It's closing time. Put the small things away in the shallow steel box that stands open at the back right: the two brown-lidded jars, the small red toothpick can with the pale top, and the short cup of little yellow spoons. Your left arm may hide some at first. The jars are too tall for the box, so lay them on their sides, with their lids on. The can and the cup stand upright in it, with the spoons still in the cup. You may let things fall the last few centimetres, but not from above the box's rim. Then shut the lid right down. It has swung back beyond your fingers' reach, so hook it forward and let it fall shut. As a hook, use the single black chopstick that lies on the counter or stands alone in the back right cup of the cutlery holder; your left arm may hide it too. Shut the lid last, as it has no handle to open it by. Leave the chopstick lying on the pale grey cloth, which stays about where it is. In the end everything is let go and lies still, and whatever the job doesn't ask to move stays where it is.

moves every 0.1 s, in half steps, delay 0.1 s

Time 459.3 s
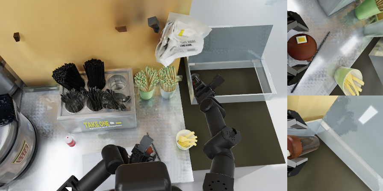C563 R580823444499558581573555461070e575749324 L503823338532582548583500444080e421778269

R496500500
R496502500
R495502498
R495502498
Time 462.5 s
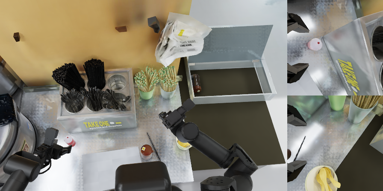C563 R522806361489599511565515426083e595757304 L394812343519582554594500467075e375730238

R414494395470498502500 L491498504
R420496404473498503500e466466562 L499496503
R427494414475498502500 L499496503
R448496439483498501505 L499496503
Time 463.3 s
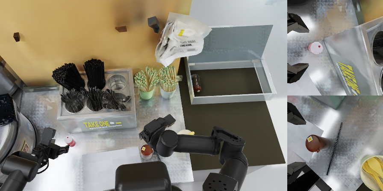C563 R504805339487598489565500424087e588750317 L393812343519582554594500467075e375730238

hold
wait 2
R498516494 L504510509
R493528494 L505522517
R491550489 L509540527500500500494
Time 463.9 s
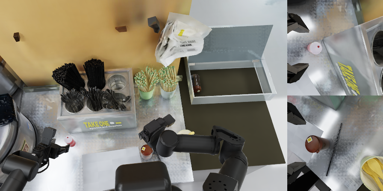C563 R503808339486598489565501424087e587750318 L394815346519582555594500467074e374731243

R488564488e487502505 L511552532500500500494
R492566486497498499493e489496509 L513552531498500501491
R497554493501498497493 L513544531500500500494
R496542495501500497492 L512532529502500499493
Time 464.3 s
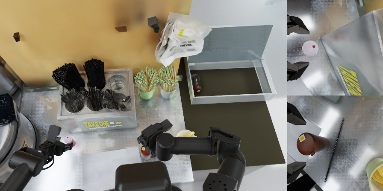C563 R501819337486599489565501424082e585751318 L395824351519582554594501466066e374733249

R496538491 L511528521
R498522496498500501460 L505514513499500498460
R501508497498500501460e500494506 L504504505499500498460
R502502499500500500460e501490508 L502498504500498500460
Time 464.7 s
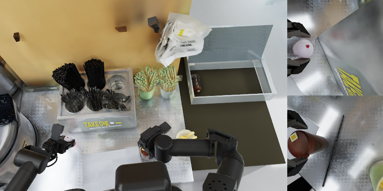C563 R500823336486598488565500424059e584753318 L396827353519582554594500466042e377739251

R503500503501500497460 L503500501500498500460
R503500501500500500460 L504500500500500500460
R503500501500500500460 L504500500502500499460
R503488501 L504488500
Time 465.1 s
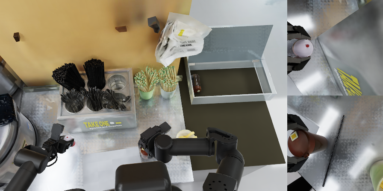C563 R501823336487598489566500425059e584751319 L396827353519582554594500467042e376738251

R503476501 L502476499
R499454503 L501454502
R498440505 L500442500
R497446508 L501450502
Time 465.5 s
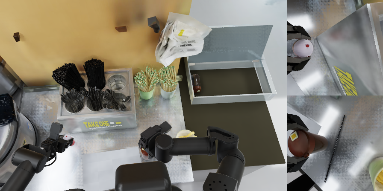C563 R501817335488598488566499425059e585749320 L396819353519581555594500467042e375734250

R499460509e502470521 L500466500e494484496
R500478506e503476516 L501486497e500498496
R501488508 L504494500
L504500498
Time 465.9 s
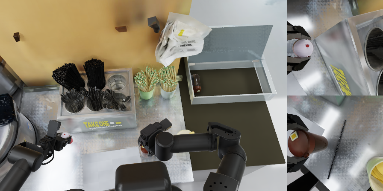C563 R501812336487598489566500424059e586745322 L396815354519582555594501467042e373730250

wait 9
R508486508502498499490 L510486498
R515472515506496498490 L518470497500502500490
R529442533513492495490 L533440497500506500490
R541420546517488493490 L546418496498508501490
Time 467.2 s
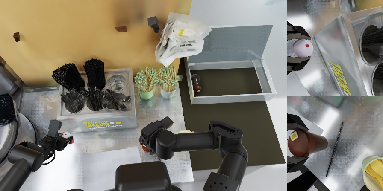C563 R504806338490599491568501426059e589740323 L400809352520582554594499466042e373728250

R559416568523482492490 L579418491501510502490
R574422584528480490490e560408503 L602428489503512501490
R591448596529480488490e565414490 L625466482502514499490
R597474600529478486490 L623494487501514502490
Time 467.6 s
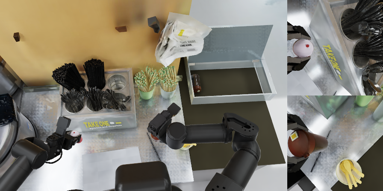C563 R521791356497599510579508440059e599727323 L422797350524582553591500459042e372727252

R563494562518490490490 L580510484499510503490e504522529
R563502562517490493490 L592510491502510499490
R578508578522480491490 L616516488502510499490
R609508604529484486490 L641520484501514497490
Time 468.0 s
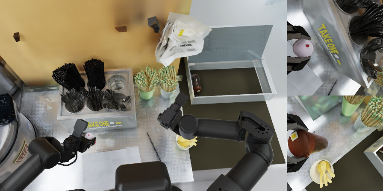C563 R533791369501597523585511449059e607720319 L439800346526582551589501454042e376735258

R605508599527482486490 L640518486501514497490
R604510597527480486490 L639520485501514497490
R607508598527482486490 L640522482501514497490
R606508596526482485490 L638522483502514499490e592588543
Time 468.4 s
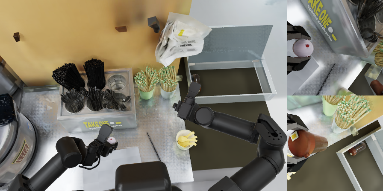C563 R553793388504591542593512465059e613717313 L466804343531582549584500446042e390757267

R607508598526482485490 L636524482500514500490e597576544
R604508597525482487490 L636526482499514498490
R606508596525482487490e505514491 L631528481500512500490
R607508598527482486490e500520496 L606542483500510500490
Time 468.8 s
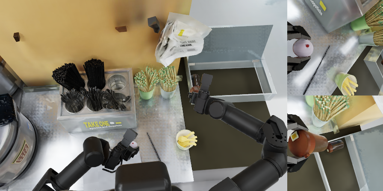C563 R575794411504578562599507485059e615716312 L495811339535581546579500439042e408770274

R606510596528482488490 L585558486499510498490
R597516591525482487490 L540568492
R591526587521484489490 L515570494
R565554566514490492490 L495556498
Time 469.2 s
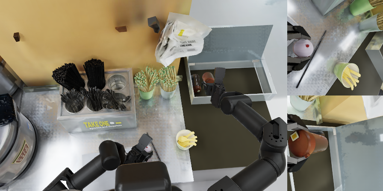C563 R593797430500566575600502498059e611722315 L503822338538581545577499436042e414774275

R544574549508496492490 L496542495
R516590528 L497522497
R509590520e439568526 L497510497
R504588516e431572521 L496504500
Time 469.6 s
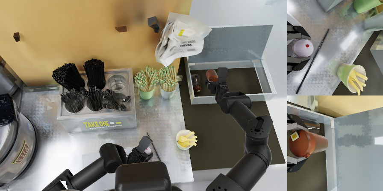C563 R597813436500564577600499501059e599732321 L503826338538581545577499436042e414774274

R502588514 L497504499
R502568510 L497504499
R502550504 L497504499
R504524500502502499514 L497504499499500503522
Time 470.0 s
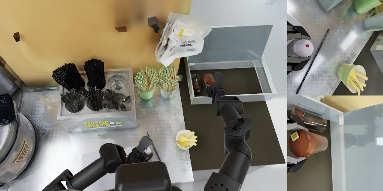C563 R597825438500565576600500500059e588740324 L503826338538581545577499436042e414774274

R504510498502500499513 L497504499499500503522
R503500501500500500511 L500500500500500500519
R501504497 L499500503500498500506
R497504497
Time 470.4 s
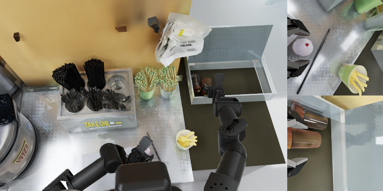C563 R597825438500564577600499500070e585743325 L503826338537582544577500437061e414774274

hold
hold
hold
hold
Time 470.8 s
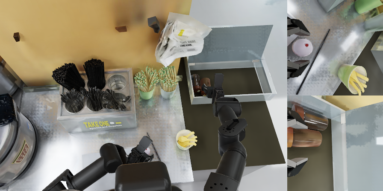C563 R597825438500564577600499500070e586742324 L503826338536582544577500437062e414774274

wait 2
R501486493 L496484495
R501470487 L494466492
R495436472 L484432487502504499500
R484416461 L471410482503508501500
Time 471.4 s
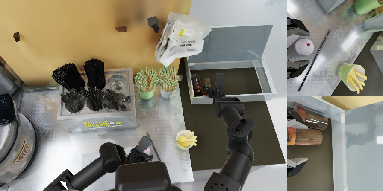C563 R598820434502565576600498499070e597737320 L501820335537582543577499436062e411772275

R455428434498488501500 L434422487500530506495
R425454415496482500500 L403444491498550510495
R406484401492478501500 L375466507502558514490
R404498397491478499500e544492449 L378478504502562514493e370344527
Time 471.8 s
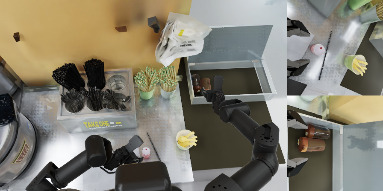C563 R586810419495567574600498508070e613728310 L486808332544585529555500416056e397759279

R407504394490478498500e533500454 L380488494498564516490e389348506
R441502438494488500500 L409490495499544513493e431394497
R444502439494488500500 L403490491497548514495e443406478
R427498420495484498500 L405492490497552512494
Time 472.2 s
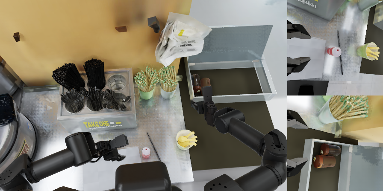C563 R573810404489570570598497519070e619726303 L469806330546588511521501402046e380738279

R404502397490478498500 L396494496499550513495
R406508392488478498500 L424498495498536510495
R409506393490478498500 L449500498499520507500
R409508393490480498500 L478500499499510503500
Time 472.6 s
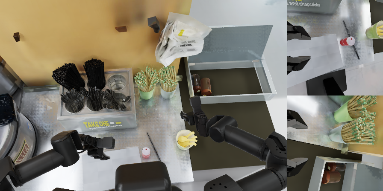C563 R555809384481574564594496533070e621726300 L454805329541591498493500400041e375728275

R406508392490480498500e498522490 L489500500
R406508392488478498500e495528493
R404502395489478500500
R404500397491480499500
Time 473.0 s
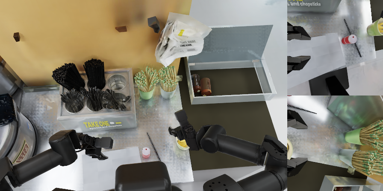C563 R535810362474579555588496547070e619730300 L453805329541591497492500400040e375727274

R404500395491478499500
R405506388488478498500
R406506390488478498500
R413504398488480498500
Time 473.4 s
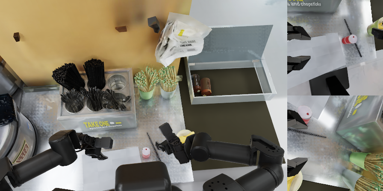C563 R519810344469582548582498558070e615735303 L452805329541591497492500400040e374727274

R425504410490482498500e460554513
R447504436493488499500e469544504
R461500458494492502500
R481498480
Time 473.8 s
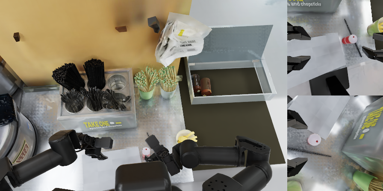C563 R508810331466585541576499565070e609742306 L452805329541591497492500400040e374727274

R492500491
R498502494
R498502494
R498502494
R498502494
R498502494
R498502496
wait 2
R495514504
R491526508
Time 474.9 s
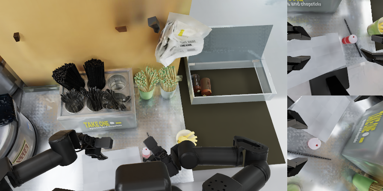C563 R507811330465585540575500566070e607744307 L452805329541591497492500400040e374727274

R485544517
R482554523
R482554523500502500495
R483548522500502500495
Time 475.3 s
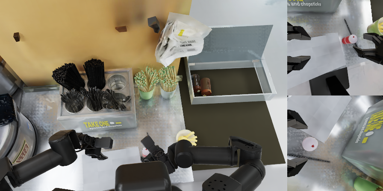C563 R503821335465585540575500566068e603748308 L452805329541591497492500400040e374727274

R487538516500500500493
R491530515500500500495
R495516509500500500460e491514495
R497506503500502500460e495510493
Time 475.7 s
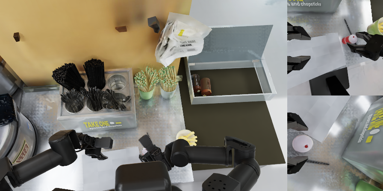C563 R501827337465585539575500566052e600750308 L452805329541591497492500400040e374727274

R498498505500502500460
R498496505502502499460
R500496506502500499460
R500496506501500502460
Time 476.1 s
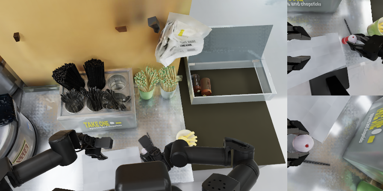C563 R501827337466585540576500566041e599751308 L452805329541591497492500400040e374727274

R500484506
R501472508
R499450509
R500438511
